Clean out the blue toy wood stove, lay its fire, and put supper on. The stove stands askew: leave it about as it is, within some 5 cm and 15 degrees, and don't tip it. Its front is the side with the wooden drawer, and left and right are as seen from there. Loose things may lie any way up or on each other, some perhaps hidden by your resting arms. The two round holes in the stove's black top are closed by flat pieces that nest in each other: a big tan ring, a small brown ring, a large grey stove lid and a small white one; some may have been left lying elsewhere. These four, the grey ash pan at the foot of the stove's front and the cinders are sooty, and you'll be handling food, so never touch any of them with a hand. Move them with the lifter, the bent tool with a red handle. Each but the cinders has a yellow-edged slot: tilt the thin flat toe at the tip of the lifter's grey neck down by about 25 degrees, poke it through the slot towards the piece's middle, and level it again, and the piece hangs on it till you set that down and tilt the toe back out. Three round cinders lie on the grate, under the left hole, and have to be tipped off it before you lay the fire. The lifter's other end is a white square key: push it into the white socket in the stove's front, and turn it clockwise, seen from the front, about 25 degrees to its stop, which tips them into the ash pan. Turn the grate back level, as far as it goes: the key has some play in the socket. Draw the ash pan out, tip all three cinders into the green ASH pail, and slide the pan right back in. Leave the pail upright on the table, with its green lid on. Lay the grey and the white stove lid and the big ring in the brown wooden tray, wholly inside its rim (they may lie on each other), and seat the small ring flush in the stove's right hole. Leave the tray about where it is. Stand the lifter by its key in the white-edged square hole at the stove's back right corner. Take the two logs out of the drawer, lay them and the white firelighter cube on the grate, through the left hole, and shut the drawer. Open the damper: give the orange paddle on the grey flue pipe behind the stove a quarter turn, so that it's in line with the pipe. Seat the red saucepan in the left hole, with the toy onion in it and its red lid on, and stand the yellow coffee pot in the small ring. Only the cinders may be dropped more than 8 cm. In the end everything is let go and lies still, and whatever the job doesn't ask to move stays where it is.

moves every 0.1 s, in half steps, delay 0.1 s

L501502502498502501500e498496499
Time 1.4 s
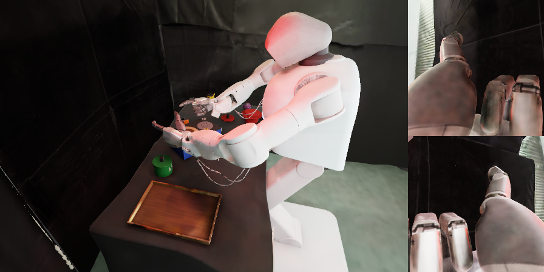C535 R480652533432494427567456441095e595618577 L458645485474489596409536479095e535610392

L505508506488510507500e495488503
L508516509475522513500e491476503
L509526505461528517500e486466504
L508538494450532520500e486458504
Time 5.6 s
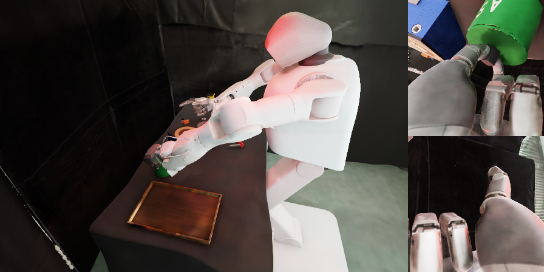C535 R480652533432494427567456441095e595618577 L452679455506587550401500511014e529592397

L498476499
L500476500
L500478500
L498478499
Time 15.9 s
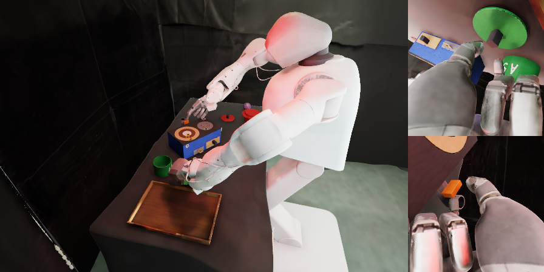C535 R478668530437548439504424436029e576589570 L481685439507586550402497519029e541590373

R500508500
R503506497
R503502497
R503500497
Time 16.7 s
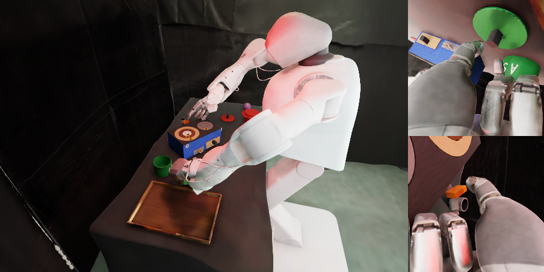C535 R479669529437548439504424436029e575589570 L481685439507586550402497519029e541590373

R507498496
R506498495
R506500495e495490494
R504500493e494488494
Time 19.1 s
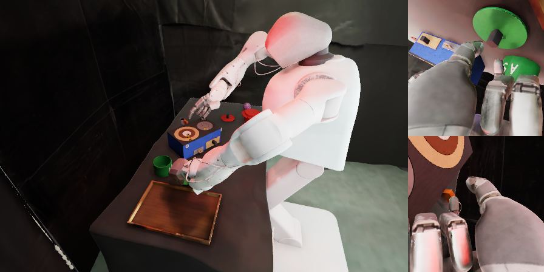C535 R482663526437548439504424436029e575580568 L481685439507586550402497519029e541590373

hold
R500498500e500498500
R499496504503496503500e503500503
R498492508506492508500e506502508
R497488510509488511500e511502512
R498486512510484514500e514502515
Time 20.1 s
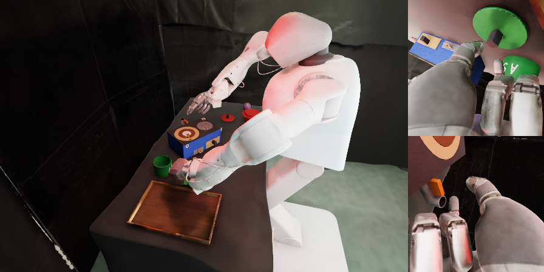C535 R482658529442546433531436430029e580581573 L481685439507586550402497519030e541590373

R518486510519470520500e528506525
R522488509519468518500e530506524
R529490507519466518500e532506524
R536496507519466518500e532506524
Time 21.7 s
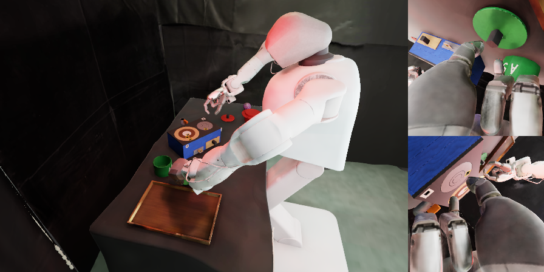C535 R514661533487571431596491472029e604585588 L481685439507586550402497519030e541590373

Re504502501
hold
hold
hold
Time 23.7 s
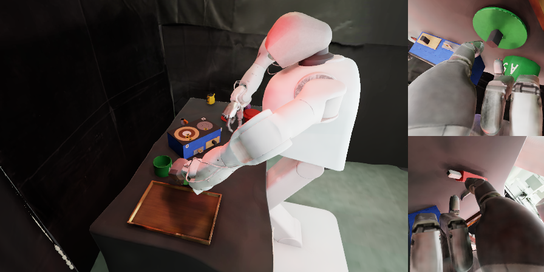C535 R546687527519586453596494527023e599587587 L481685439507586550402497519030e541590373

R502520494
R502520494501500498500
R504520495
R501516496
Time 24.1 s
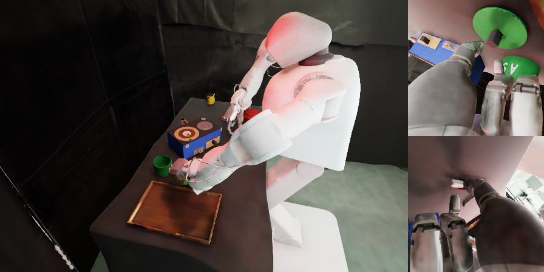C535 R547691526519586454596493527020e597589586 L481685439507586550402497519030e541590373

R501514496
R502512494
R502512494
R501508498500500500480
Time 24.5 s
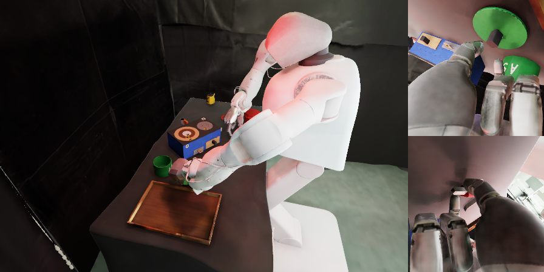C535 R547694525520586454596493527020e596591585 L481685439507586550402497519030e541590373

R500502500500500500480
hold
hold
hold
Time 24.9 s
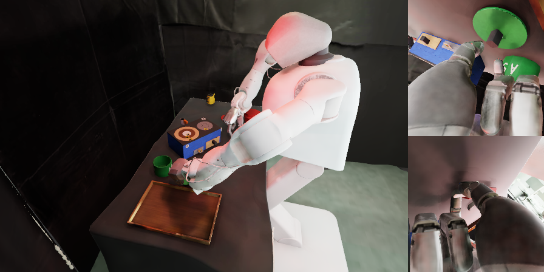C535 R547695525519586454596493527006e595591585 L481685439507586550402497519030e541590373

R500490500
R500480500
R499476502
R499476502
R499478502
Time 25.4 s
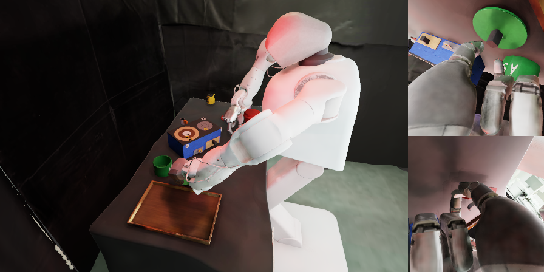C535 R547690525519586453596493527006e597589586 L481685439507586550402497519030e541590373

R500478500
R500488500
hold
hold
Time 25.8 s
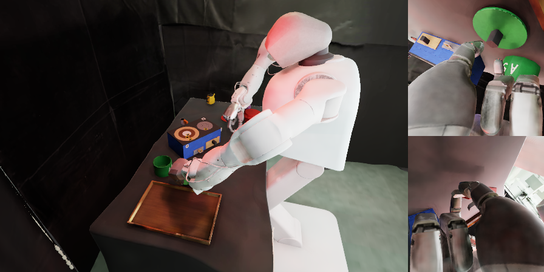C535 R547687525519586453596493527006e599587587 L481685439507586550402497519030e541590373

hold
R498496499499504498497e506502502
R492486498493516489497e522508509
R486472498484532478497e543518517
R487458502478540470497e559522520
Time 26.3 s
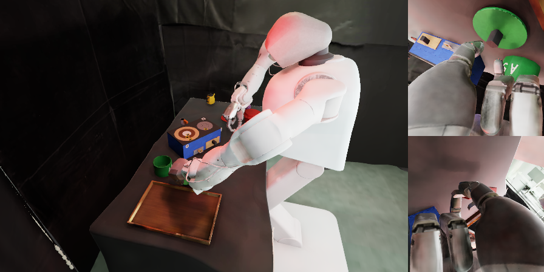C535 R546685524520583448598487518006e602588588 L481685439507586550402497519030e541590373

R491446508474538467497e569520519
R496438513472536468497e573518516
R503438518473530471497e567512512
R505448516477520478497e554508508
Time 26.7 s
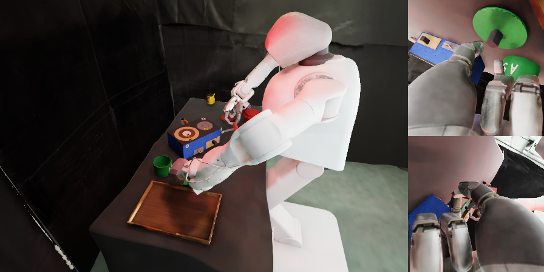C535 R544672526521565427594465496006e616592592 L481685439507586550402497519030e541590373

R505466512487510488497e532504504
R503488505495504494497e512500502
hold
hold
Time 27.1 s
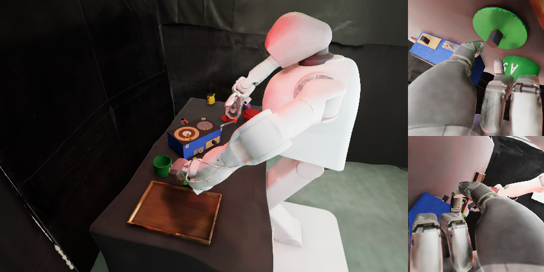C535 R545667528521557421590457492006e622593592 L481685439507586550402497519030e541590373

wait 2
R488496505499504498497e496502499
R458486514495512490497e486506498
R430474523491520483497e474512496
R423464520485522481497e470516495
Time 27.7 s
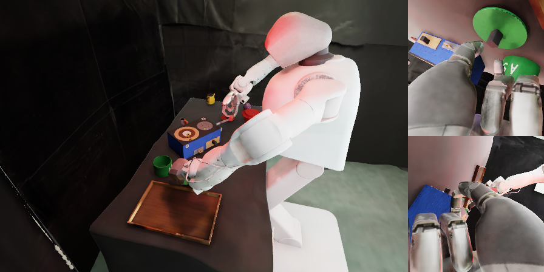C535 R538664531518554418587451487005e620594592 L481685439507586550402497519030e541590373

R435462514482520482497e475518494
R460474507487512488497e485512495
R485490502495502496497e492504498
hold
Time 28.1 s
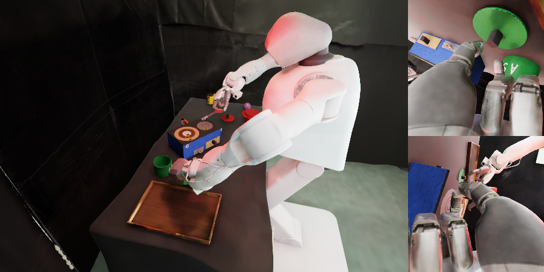C535 R527658534513543411579441483005e616597591 L481685439507586550402497519030e541590373

hold
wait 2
L509486545509504499500e493500508
L540442650530516497500e479502529
L586392746552528493500e463504552
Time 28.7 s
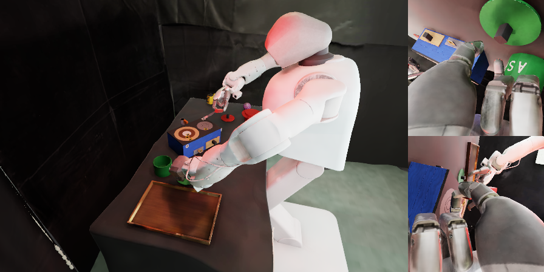C535 R527658534513543411579441483005e615597591 L483682448509582556402497522030e540590375

L624360764560534487500e460506563
L636362717553534485500e465506558
L600406631535522488500e479504542
L540466546512508495500e493502517
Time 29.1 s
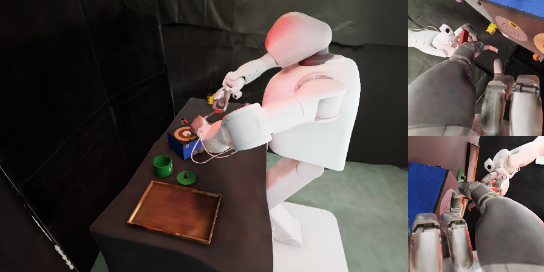C535 R527658534513543411579441483005e615597591 L508654497531553579409493541030e533591386

L506496508
hold
hold
hold
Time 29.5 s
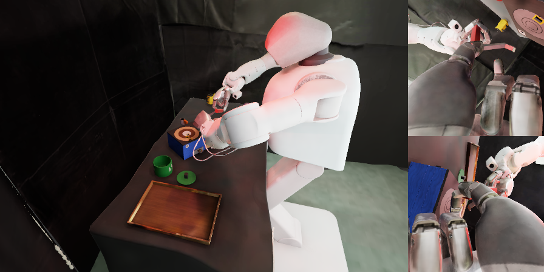C535 R527658534513543411579441483005e615597591 L511652500533551580410492543030e532591389

L510490522505502497500e494504513
L531470562514508496500e484512537
L536466567516510496500e483512541
L519484533509504499500e492506520
L505498506
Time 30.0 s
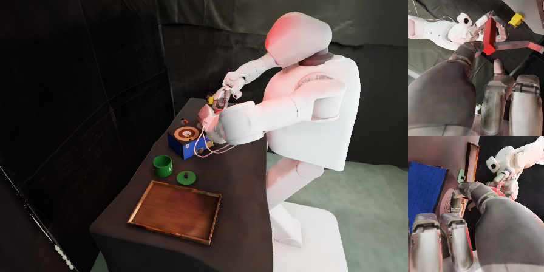C535 R527658534513543411579441483005e615597591 L516647510538543582412491546030e530592394

L500500500
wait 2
L504504507
L506506514
L503504509
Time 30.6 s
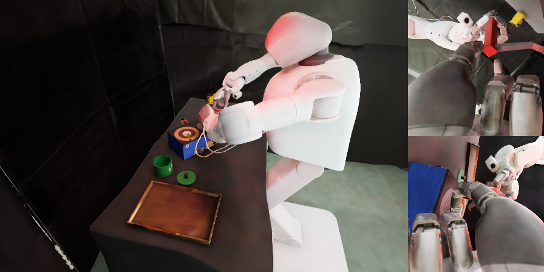C535 R527658534513543411579441483005e615597591 L516647512538543582412490546030e529593395

L504504507
L505506512
L505506512
L503504509
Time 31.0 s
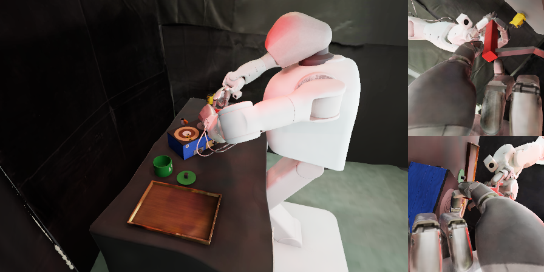C535 R527658534513543411579441483005e615597591 L517648514538543582412490546030e529594397

L503504509
L503504509
L504504507
L502504507
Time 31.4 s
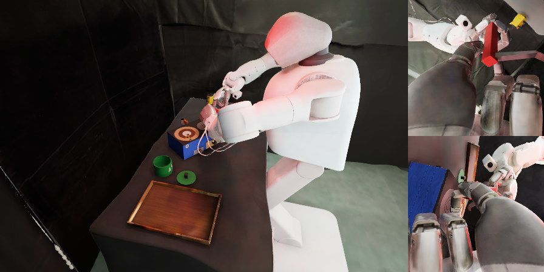C535 R527658534513543411579441483005e615597591 L518649516538543582412490546030e528595399

L502504507
L503502505
L503502505
L502502507
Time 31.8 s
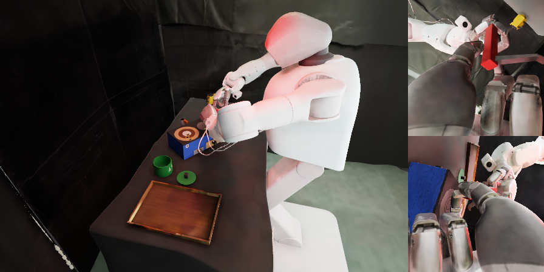C535 R527658534513543411579441483005e615597591 L519650517538543582412491546030e528595400

L503502505
L503504505
L502504507
L503504505
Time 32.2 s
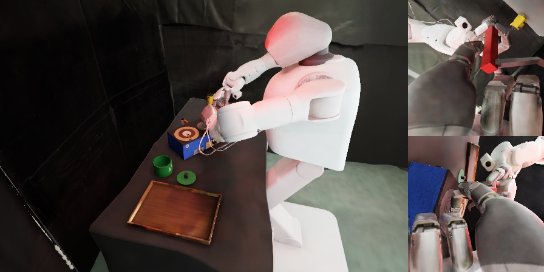C535 R527658534513543411579441483005e615597591 L519650518538543582412491546030e528596401

L503502505
L502502507
L502504507
L501502502500500500469
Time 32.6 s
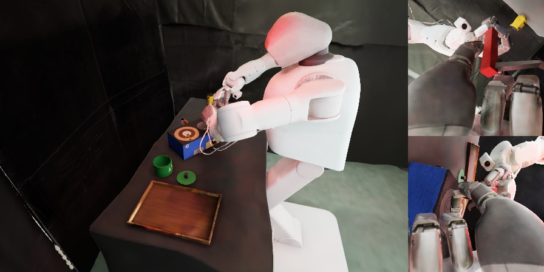C535 R527658534513543411579441483005e615597591 L520651520538543582412491546030e528596403

L500500500500500500469
L500500500500500500489
L500500500500500500489
L500500500500500500489
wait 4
R500500500500500500526
R500500500500500500526
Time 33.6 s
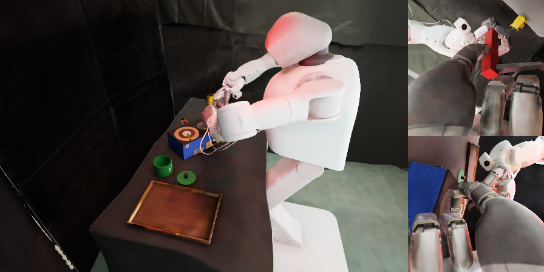C535 R527658534513543411579441483008e615597591 L520651520538543582412491546014e528597403

R500500500500500500515
hold
hold
hold
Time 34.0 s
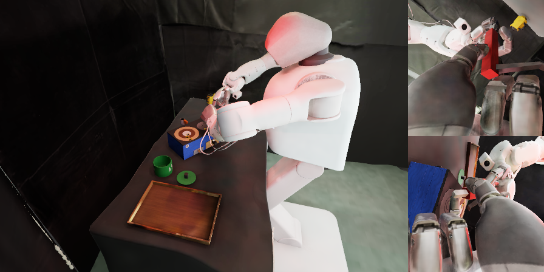C535 R527658534513543411579441483025e615597591 L520651520538543582412491546014e528597403

hold
R500496508
R497492516
R498494514
R498494512
R498494512
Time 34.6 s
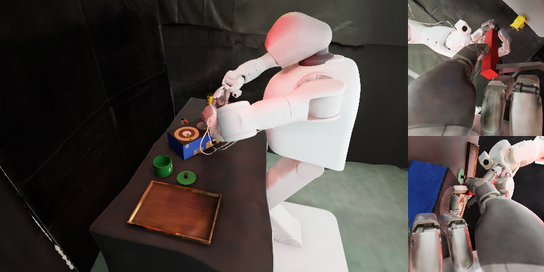C535 R526656536514543411579441483025e616596591 L520651520538543582412491546014e528597403

R498494512
R498496508
R498496508
R499496510
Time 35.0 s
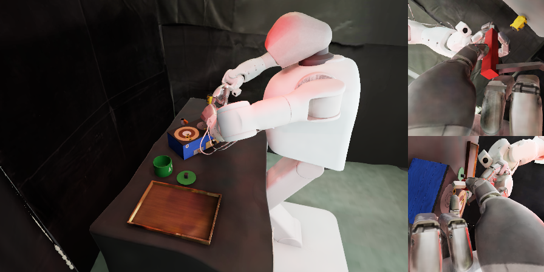C535 R526655538513543411579441483025e616596591 L520651520538543582412491546014e528597403

R499496510
R498496508
R498496508
R500496508
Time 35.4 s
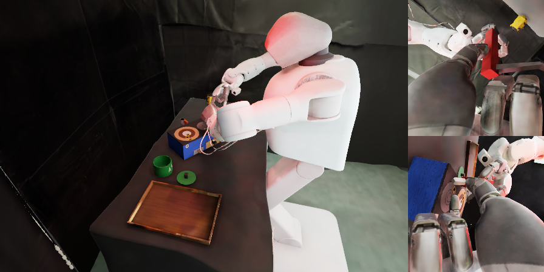C535 R526655540513543411579441483025e616596591 L520651520538543582412491546014e528597403

R500496506
R498498506
R498498506
R498496506
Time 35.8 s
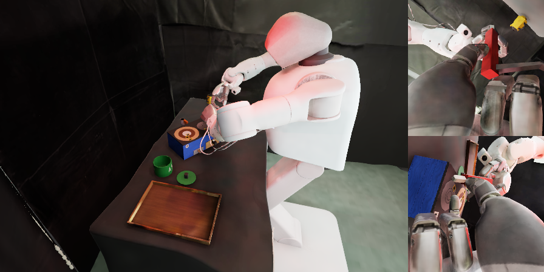C535 R525654541513543411579441483025e616595592 L520651520538543582412491546014e528597403

R498496506
R500496506
R500496508
R498498508
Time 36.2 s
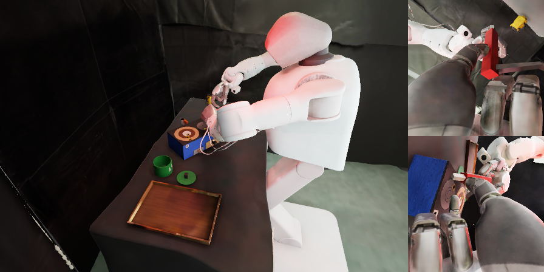C535 R525653542514543411579441483025e617595592 L520651520538543582412491546014e528597403

R498498506
R501498504
hold
hold
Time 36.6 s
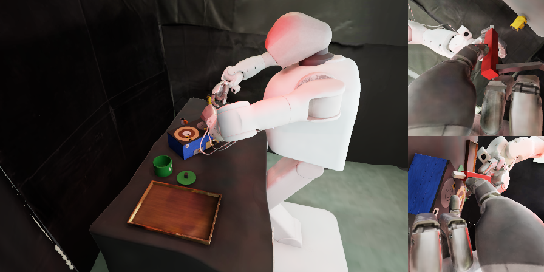C535 R525653543513543411579441483025e617595592 L520651520538543582412491546014e528597402

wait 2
L495494494502496494490e502500492
L489478482503490478490e507498471
L485462468506484460490e513496452
L481456461510480453490e518496443
L484458462510484459490e520498448
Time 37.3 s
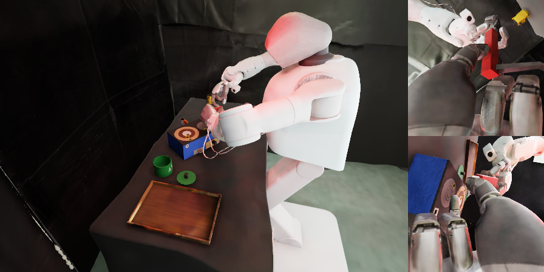C535 R525653544513543411579441483025e617595592 L518645515538531587408509538014e529596396

L491470474508490475490e515498465
L497488491503496490490e506498487
hold
hold
